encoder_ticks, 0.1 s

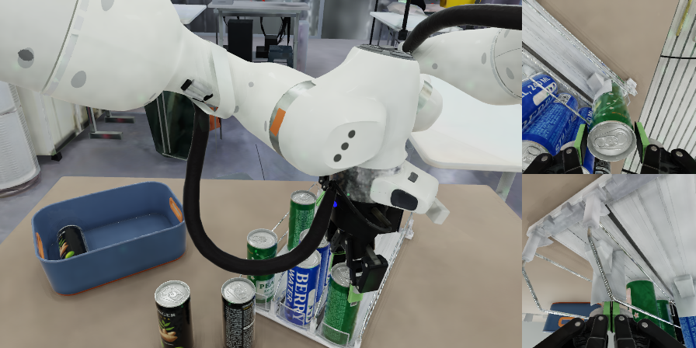R joints 4 30 8 -92 35 107 60, 593 -142 73, -29 55 -79, -89 -46 0, 0. L joints -57 12 -4 -106 1 118 15, 290 -132 127, 0 0 -100, -97 -24 0, 59. Camera -153 9 562, 87 -1 -49, 0 -100 3
2097,2394,2142,1001,2443,3265,2735,0,1401,2187,1998,847,2059,3390,2222,59

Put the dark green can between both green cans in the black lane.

2097,2394,2142,1001,2443,3265,2735,0,1401,2187,1998,847,2059,3390,2224,25
